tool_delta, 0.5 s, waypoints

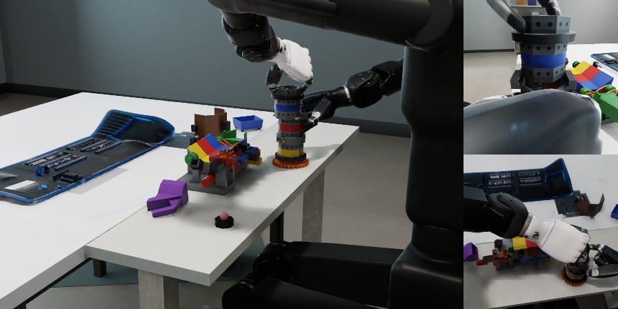R 146 367 1392, -54 17 -82, -83 0 55, 55, tips -34 78 169, -36 151 179, -33 94 115, -52 95 113, -70 99 108. L 125 280 1368, -15 75 64, 98 1 22, 56, tips 3 83 166, 5 157 179, 14 99 111, 32 102 111, 50 107 111. Camera 466, 0 30 95, 100 0 0

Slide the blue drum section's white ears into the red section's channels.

R500498502501500500456i500499500 L503506503500500501455i500500500
